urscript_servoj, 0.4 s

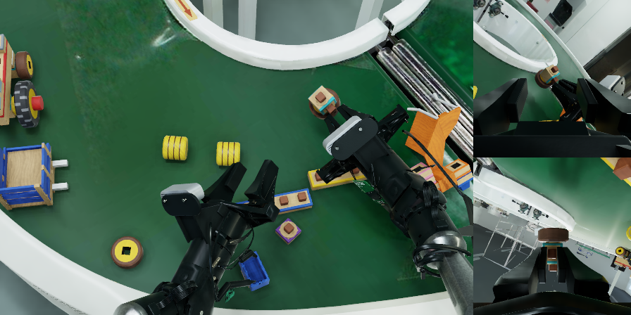R joints 20 120 -81 -55 -19 25, 541 -39 118, 76 54 -37, -65 65 -39, 13. L joints -47 94 -43 -45 -49 -14, 392 72 187, 97 -23 -8, -12 -72 69, 52. Camera 10 22 1019, 42 9 -90, 20 -98 0
servoj([0.3432, 2.1011, -1.4118, -0.9655, -0.3280, 0.4429]) # right
rq_move(209) # right
servoj([-0.8120, 1.6471, -0.7459, -0.7877, -0.8489, -0.2505]) # left
rq_move(69) # left

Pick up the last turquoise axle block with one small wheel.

servoj([0.3283, 2.0196, -1.3030, -1.0881, -0.5546, 0.0872]) # right
rq_move(255) # right
servoj([-0.8216, 1.5762, -0.7968, -1.0421, -0.6790, -0.4567]) # left
rq_move(57) # left
